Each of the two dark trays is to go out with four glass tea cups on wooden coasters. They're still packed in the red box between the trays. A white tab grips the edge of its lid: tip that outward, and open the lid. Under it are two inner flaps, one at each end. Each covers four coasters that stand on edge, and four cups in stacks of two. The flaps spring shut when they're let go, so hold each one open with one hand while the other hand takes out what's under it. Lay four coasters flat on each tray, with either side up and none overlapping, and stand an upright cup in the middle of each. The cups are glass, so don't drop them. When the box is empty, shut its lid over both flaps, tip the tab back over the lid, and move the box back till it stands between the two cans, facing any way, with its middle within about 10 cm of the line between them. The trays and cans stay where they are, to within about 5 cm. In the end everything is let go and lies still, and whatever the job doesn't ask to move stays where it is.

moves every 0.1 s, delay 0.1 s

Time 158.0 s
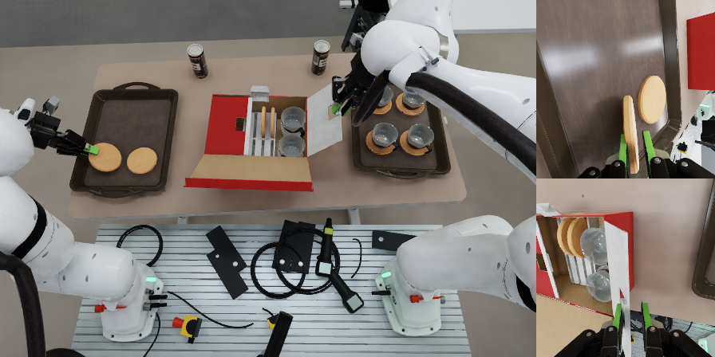C565 R541687385465593491594535496025e600607277 L363726378576564496564424497023e378611309

L489504500500500500522
L481503502500500500514
L482492501499500500505
L490482501
L509465501500500503500
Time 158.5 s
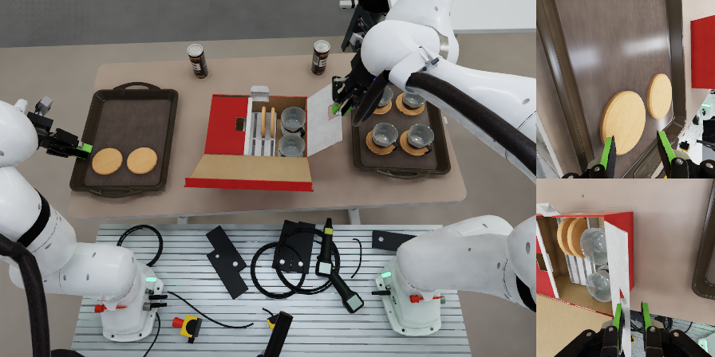C565 R541687385465593491594535496025e600607277 L357726378576565496564424497050e377612310

L522457501500500506500
L539459503501500510494
L545468504500500513494
L545477505500500512491
L540479504500500511500
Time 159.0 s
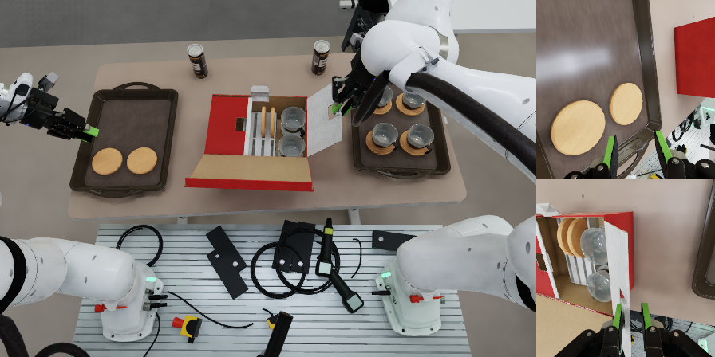C565 R541687385465593491594535496025e600607277 L373707381566575497575434496044e376607283

L532485503500499509495
L532488503500500509500
L532492504500500508500
L532495504500500508500
L534499504501500508495
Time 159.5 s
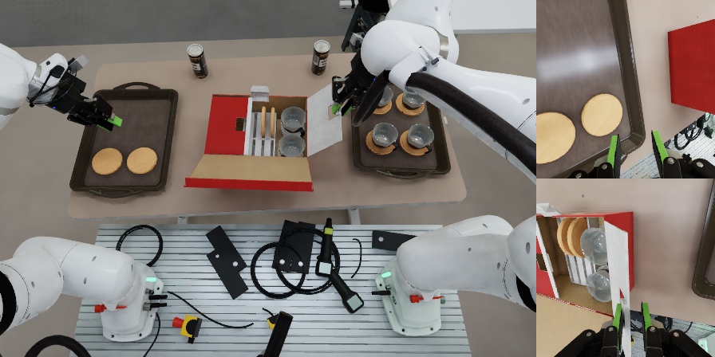C565 R541687385465593491594535496025e600607277 L390699384554584497584446496039e378608271

L534501503501499508495
L534502504500499508494
L533502504500500508500
L533502505500500508500
L533503506500500508500
